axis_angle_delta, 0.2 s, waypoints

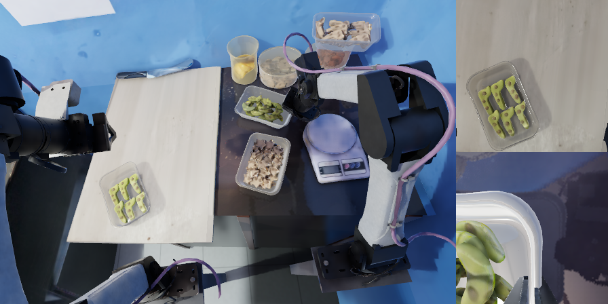R 463 -192 25, 37 14 -92, -51 -80 -32, 3. L 273 297 318, 48 1 -88, 0 -100 -1, 90. Camera -2 1 703, 46 5 -89, -11 -99 -11

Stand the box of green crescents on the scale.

right position: 0.4 0.1 2.5; rotation: 0.02 -0.98 0.21 2.4; gripper: 0.0
left position: 0.0 0.0 0.0
